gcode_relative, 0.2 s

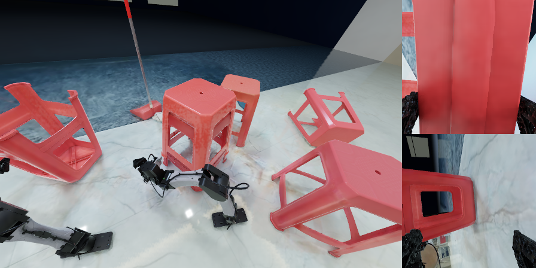R 300 132 183, 66 67 -34, -21 -27 -94, 94. L 344 693 343, 100 -8 6, -6 6 100, 93. Camera -135 -100 879, 68 -17 -72, -17 -98 8

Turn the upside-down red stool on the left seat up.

T2 G91 G1 X5.3 Y-1.0 Z4.2 A0.6 B-0.3 C0.0 S93.5
